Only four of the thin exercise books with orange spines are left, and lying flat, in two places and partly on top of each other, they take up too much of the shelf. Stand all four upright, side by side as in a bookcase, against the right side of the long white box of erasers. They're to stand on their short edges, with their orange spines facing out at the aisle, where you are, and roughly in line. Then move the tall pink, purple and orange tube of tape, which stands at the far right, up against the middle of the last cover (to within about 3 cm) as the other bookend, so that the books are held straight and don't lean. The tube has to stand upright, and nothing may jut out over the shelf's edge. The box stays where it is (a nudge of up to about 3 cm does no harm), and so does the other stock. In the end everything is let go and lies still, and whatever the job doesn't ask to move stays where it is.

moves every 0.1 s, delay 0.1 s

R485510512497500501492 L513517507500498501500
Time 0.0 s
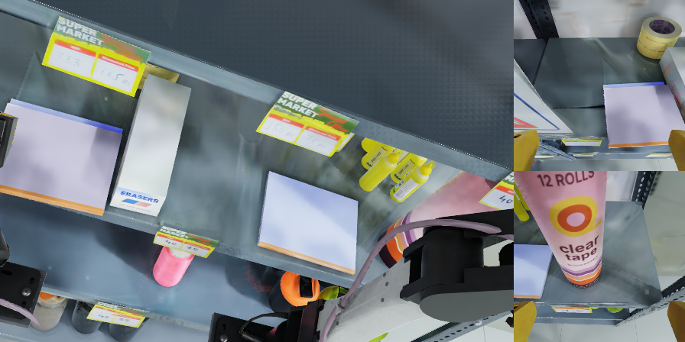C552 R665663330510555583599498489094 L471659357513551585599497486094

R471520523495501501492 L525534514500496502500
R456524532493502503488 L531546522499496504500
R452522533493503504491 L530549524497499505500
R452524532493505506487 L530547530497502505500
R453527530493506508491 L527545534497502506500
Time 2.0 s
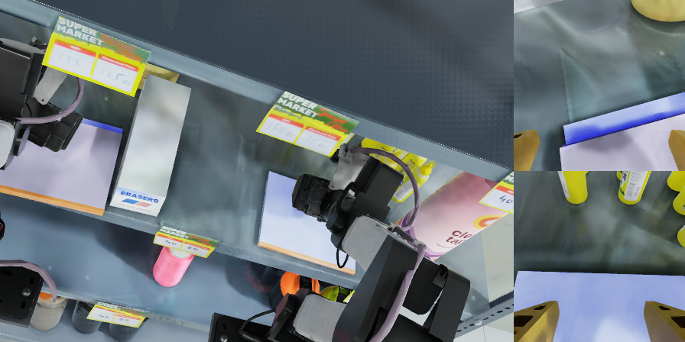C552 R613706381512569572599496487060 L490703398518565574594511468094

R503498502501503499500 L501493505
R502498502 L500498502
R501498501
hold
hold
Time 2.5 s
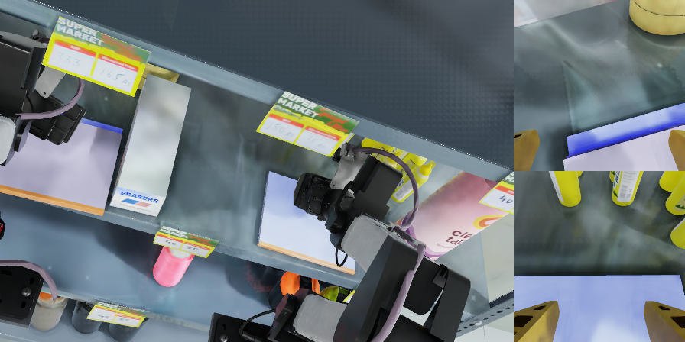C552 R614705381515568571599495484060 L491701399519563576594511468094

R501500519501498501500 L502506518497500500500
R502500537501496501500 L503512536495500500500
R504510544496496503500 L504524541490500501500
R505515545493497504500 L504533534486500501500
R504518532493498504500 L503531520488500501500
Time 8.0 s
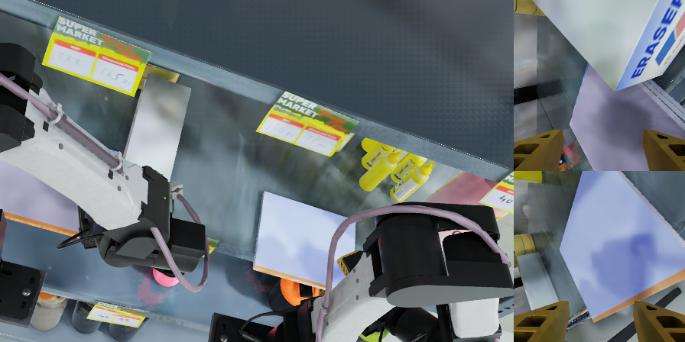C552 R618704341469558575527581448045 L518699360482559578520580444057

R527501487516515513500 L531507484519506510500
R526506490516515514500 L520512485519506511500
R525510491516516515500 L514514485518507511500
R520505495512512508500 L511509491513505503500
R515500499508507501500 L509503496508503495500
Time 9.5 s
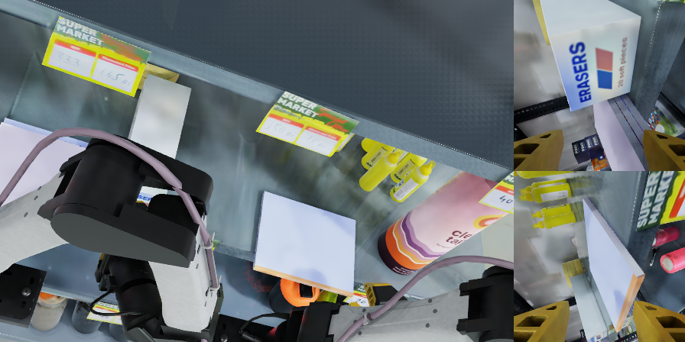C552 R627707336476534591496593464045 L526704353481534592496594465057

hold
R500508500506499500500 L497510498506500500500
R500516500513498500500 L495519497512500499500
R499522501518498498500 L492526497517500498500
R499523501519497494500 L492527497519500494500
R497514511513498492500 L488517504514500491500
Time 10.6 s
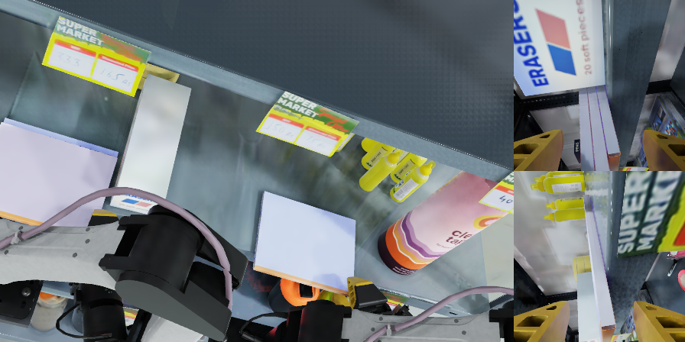C552 R625716344472513595498599486040 L518714356484512598497599487057

R500489503499502500475 L483491511500499499482
R498489501499501500484 L487489507500499501482
R496491501499500501483 L491489504499499500478
R496492501499500501490 L490487503499498500486
R496481501499499501492 L490489503499498501468
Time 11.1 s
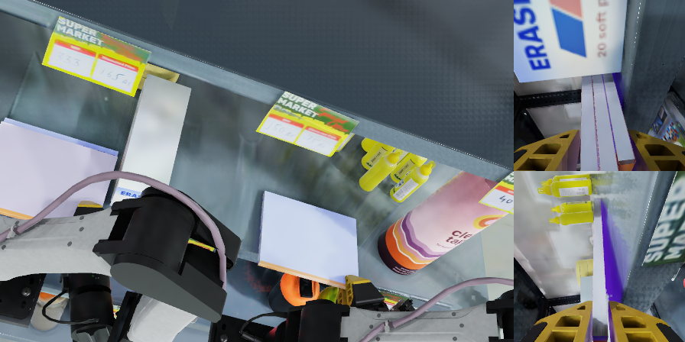C552 R625713345475512596499599487008 L514712359484513598500599487030

R496470500499499501492 L490492503500498502473
R496463500499499501492 L491495503499498502475
R494474501 L491496502499498502475
R493487501 L491488502499498502475
R493494501 L490482502499498502490
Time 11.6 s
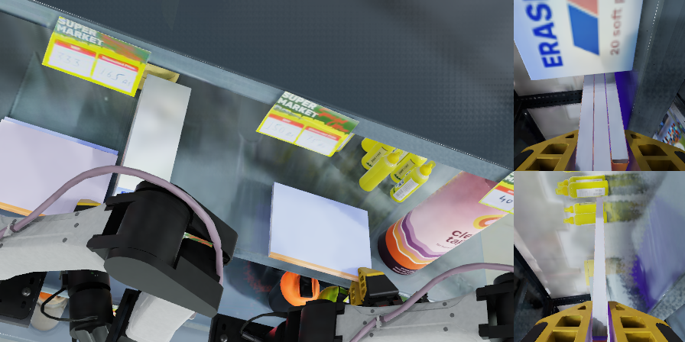C552 R626704345475512596500599487008 L514710359485513598499599487025

R493495501 L491480502
R493495501 L492481502500498503490
R493495501 L492483503500499504490
R493495501 L492485503500499504490
R495496501 L492486503500499504490
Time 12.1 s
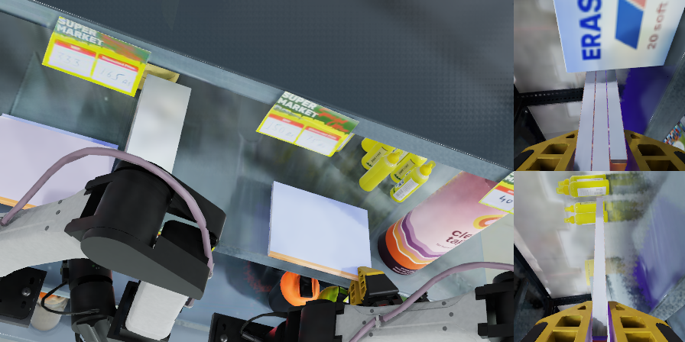C552 R625703345475512596499599487008 L513704359484515598503599486025

R496498501 L492486503501499505490
R497499500 L493486503501499505490
R498500500 L493488503501499505490
L494491503500499504490
L494494503500499504490
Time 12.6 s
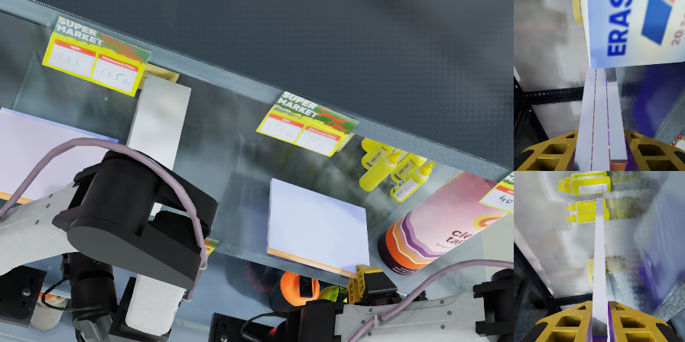C552 R624702345475512596498599487008 L513701359484514598502599486025

L494494503500500504490
L493494503500500505490
L493495503500500505490
L495496502500500505490
L498497501500500504490
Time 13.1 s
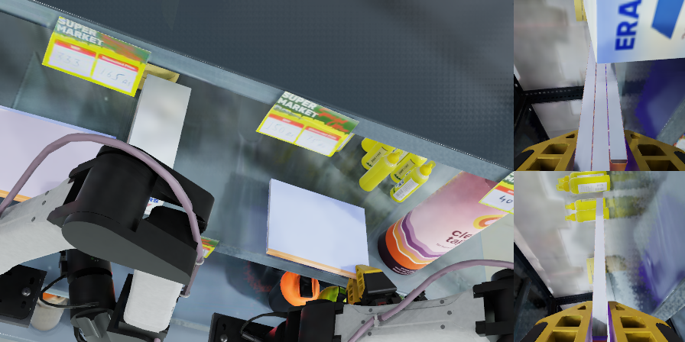C552 R624702345474512596497599487008 L511700359483514598501599486025

hold
hold
hold
hold
L495484515499498494490
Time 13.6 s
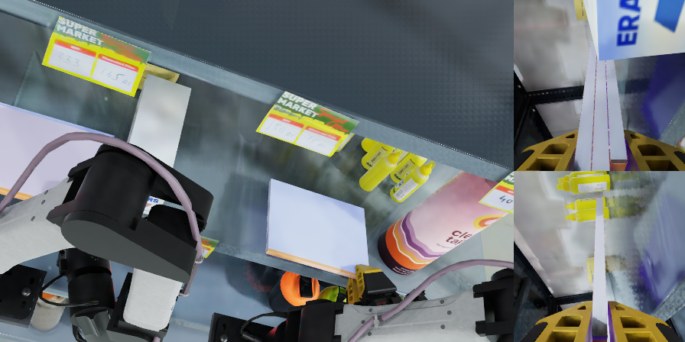C552 R624702345474512596497599487008 L511699359482513598499599486025

L490467530498496487490
L508456536500498482490
L532454532503504484490
L558455525506510489490
L571451521509512492490
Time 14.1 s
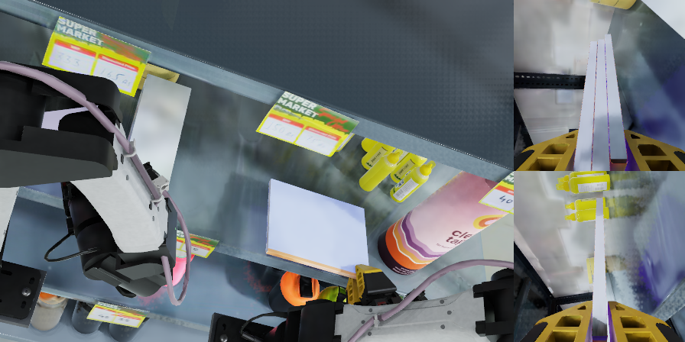C552 R624702345474512596497599487008 L513688370478526594529594480025

L575450517511512495490
L574449515512510494490
L575450514513508492490
L575453514514506491490
L575457513513504490490
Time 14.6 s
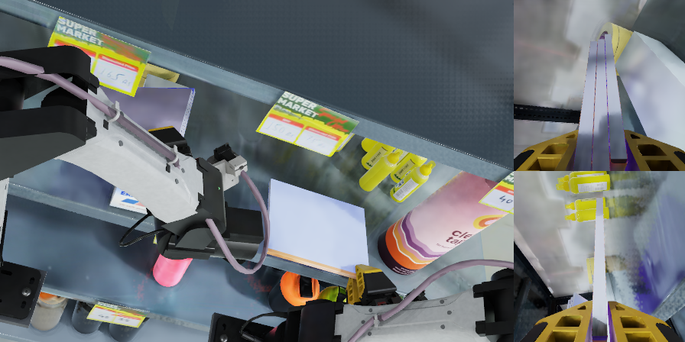C552 R624702345474512596497599487008 L538677374492527596541589478025

L573457513513502489490
L572456514511500484490
L571455514510499480490
L567461512509498474490
L564468508508498469490
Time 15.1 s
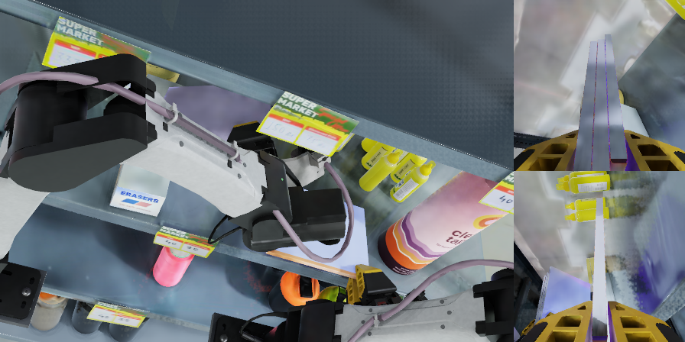C552 R624702345474512596497599487008 L568668378503525597556580478025

L552482503507497466490
L543491498507496464490
L528497495506495462490
L518498494505494459490
L493495496501494458490
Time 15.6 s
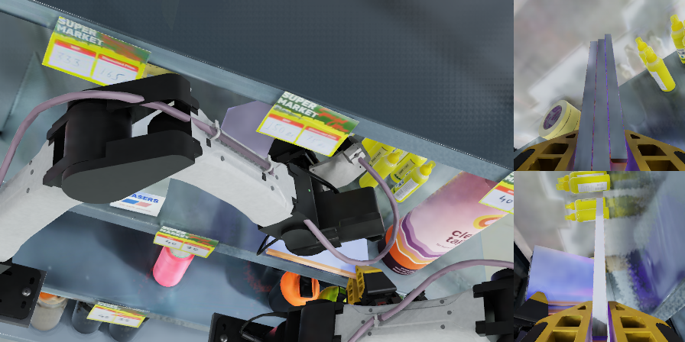C552 R624702345474512596497599487008 L585670379510521597582554480025

L472499499498493460490
L451494504495493464490
L444478508494492461490
L438473510493490462490
L437482510492490467490
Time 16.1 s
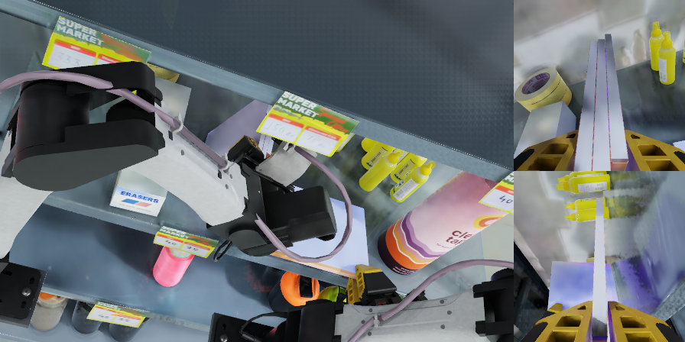C552 R624702345474512596497599487008 L568677379511528595595526481025

L462487505496493474490
L488487502499495480490
L505488501501497485490
L507487501502498487490
L508487500502498488490
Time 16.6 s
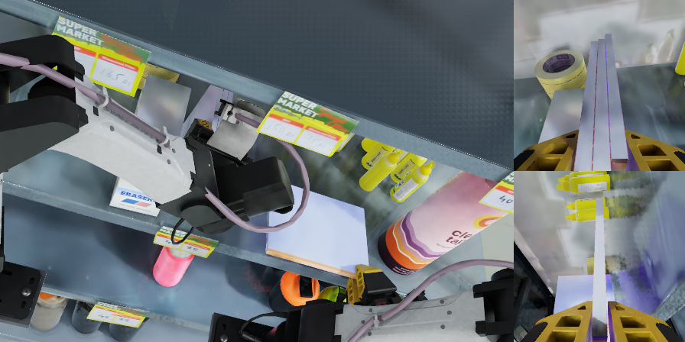C552 R624702345474512596497599487008 L553676381509533594599510487025

L508487500502499488490
L507488501502499489490
L504488501502498492490
L501490501502498496490
L500491501502498498490
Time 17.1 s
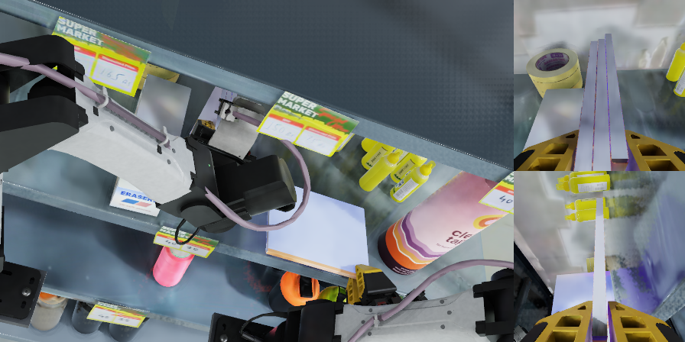C552 R624702345474512596497599487008 L555676381512533594599502487025

L500490501
L500491501
L501491502
L501492502
L501496501
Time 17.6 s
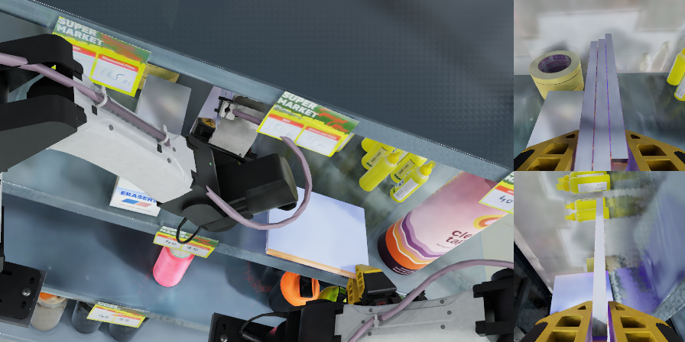C552 R624702345474512596497599487008 L555674381511531594599501489025

hold
hold
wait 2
L491502501499501498490
L482503503499500496490
L475507503499501495490
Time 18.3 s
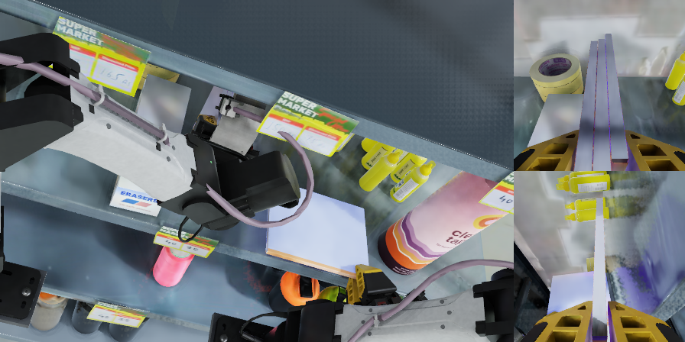C552 R624702345474512596497599487008 L554671382512529595599495489025

L471516505498501498490
L478525505497502502490
L487529504496503504490
L495526501495504504490
L498523499495504505490
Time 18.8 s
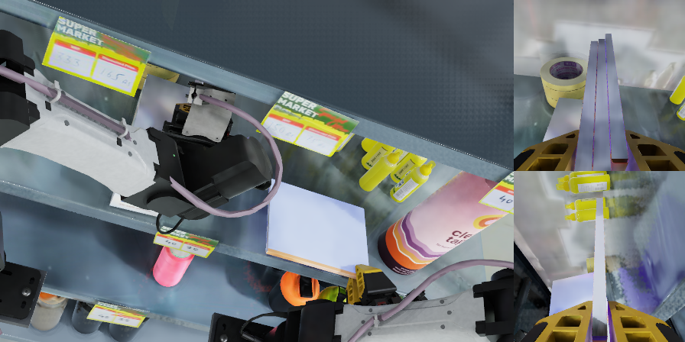C552 R624702345474512596497599487008 L547672384511527596599488492025

L498520499496504504490
L498519499497503504490
L497519499497503504490
L497519498496503505490
L498516499497503504490
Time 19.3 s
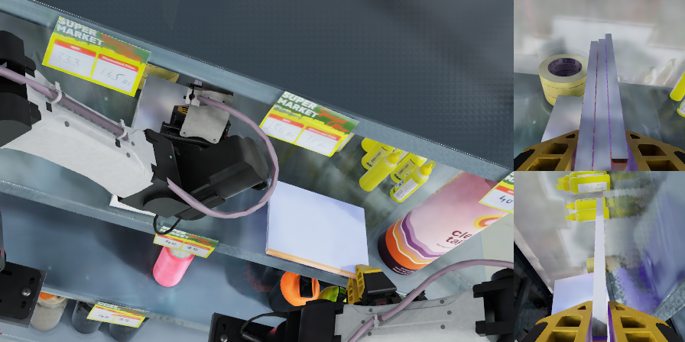C552 R624702345474512596497599487008 L547674384513528595599489490025

L499510499498501503490
L499506500
L499504500
L499503500
L499503500
L499502500
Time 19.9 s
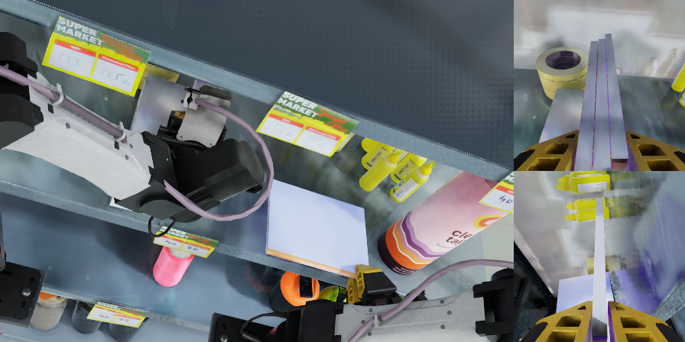C552 R624702345474512596497599487008 L546677384514531594599491488025

hold
hold
hold
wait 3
R496486510497500495492 L500501501501500500505
R492473520494501490492 L500504501
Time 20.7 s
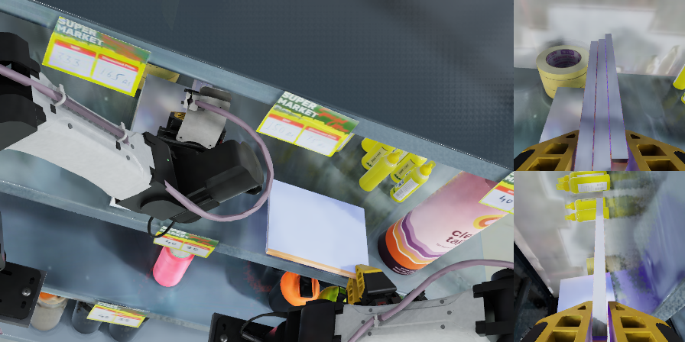C552 R624702345474513596499599486008 L546677384514531594599491488025

R488465526494502486492 L499505501500500500509
R487464526497504490492 L499506500
R489466524499505493492 L499506500500500500514
R490468522500505494492 L498506500
R492468520501504495492 L500508499498502501540
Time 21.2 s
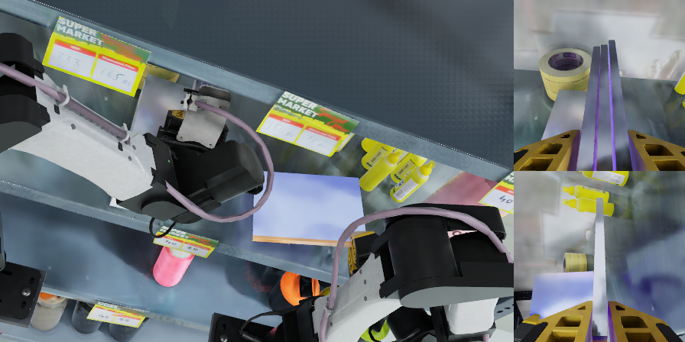C552 R617691354476531592533592477008 L546676385511528595599491491035

R491468519501504498492 L503512498497504501540
R489468519500503497492 L504513497496505501524
R487470519498504496492 L505514497495505502506
R483472519498506494492 L503513483496510501500
R481475520497508492492 L503510469496515500500
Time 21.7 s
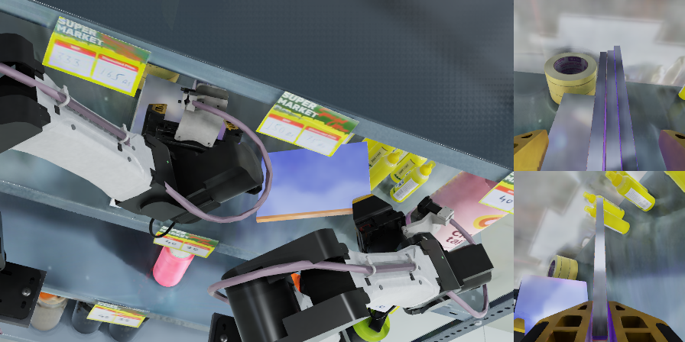C552 R613678363485536592559578479008 L545677385510527596599491492080

R482481519499511492492 L502503459497518497500
R488486518501515492492 L505495455498520493500
R496494516502518492492 L497499459497520495487
R503495515503520491492 L490505463496521498487
R507496513505521489492 L475513476493521504460
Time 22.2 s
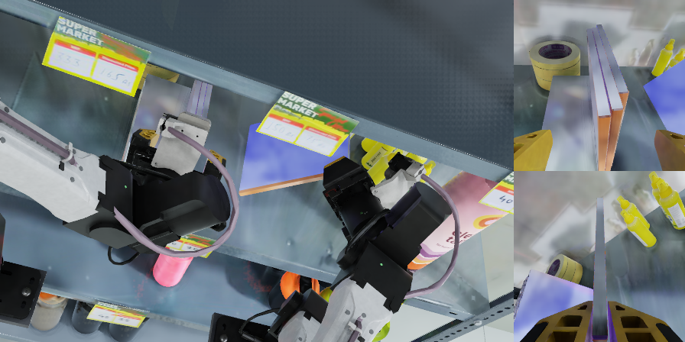C552 R599670371491533594574565484008 L541678371530528591595487473071

R508494511507521486492 L464521486490522509460
R510492506508521484492 L462526495490523512460
R512489503510522482492 L466528500491525512469
R515485499511522479492 L474509496495527513483
R515482495510522476492 L482491489498530513500
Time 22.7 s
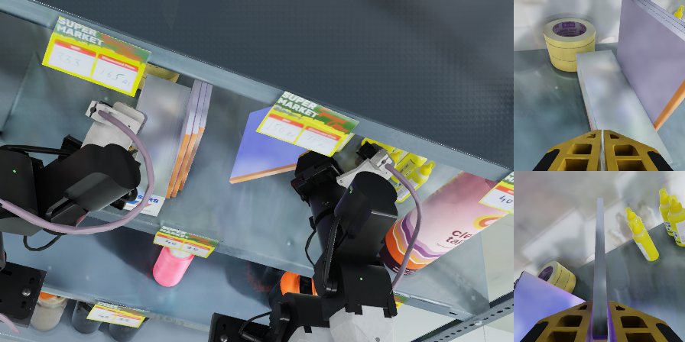C552 R592670375504526597583553483008 L520684371539540583591493460000

R500488497501515475492 L501483486500528507500
R484495500493509474492 L515478487502523500500
R468499502488503475492 L520484487502518498500
R459491502490499477492 L514488490501512498500
R453483500496498480492 L510487492501509497500
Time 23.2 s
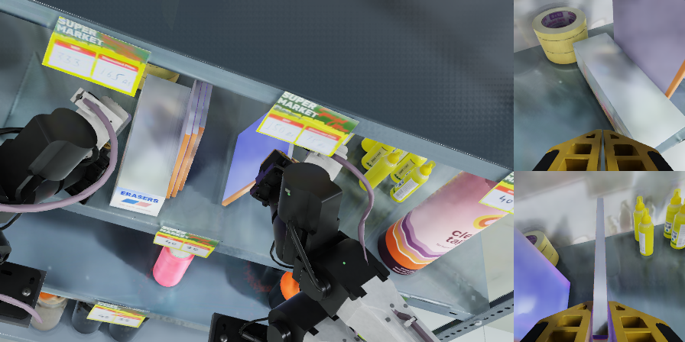C552 R578676373509536593597518484008 L515684370549547574583502444000

R449481498500497483492 L509487493501507496500
R468482500504500490492 L507488495501505496500
R487483503506504498492 L505492497501503498500
R499485504505505502492 L502496499
R500485505505505503492
